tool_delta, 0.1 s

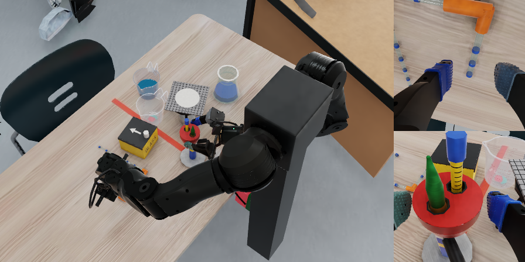R -10 1077 720, -93 31 21, 22 -1 97, 75. L -238 1145 577, -17 96 22, -42 13 -90, 41. Camera 1206, 1 83 56, 100 -1 0

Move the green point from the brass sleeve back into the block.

R507500497500499500501 L500500500500500500501
